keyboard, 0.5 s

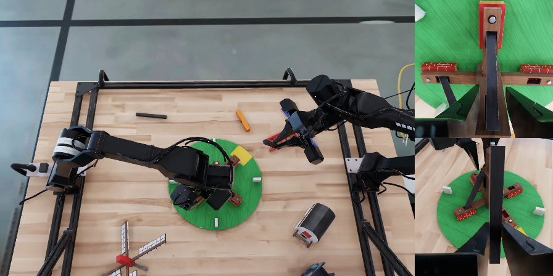R 189 818 354, -77 58 -26, -32 1 95, 9. L -12 910 273, 18 97 18, -73 1 69, 22. Camera 1022, 0 91 41, 100 1 0

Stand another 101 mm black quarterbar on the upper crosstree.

R> a97 f75 s1 k4 q22 j7 x9 L> a1 r11 s1 z3
